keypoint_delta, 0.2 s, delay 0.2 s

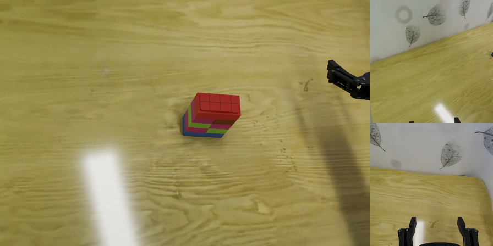R 393 567 350, -17 58 79, 97 -3 23, 70. L -233 568 89, 25 60 76, 95 2 -32, 70. Camera 713, 21 90 37, 97 -23 0

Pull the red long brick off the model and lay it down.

R494496500473507466462508499
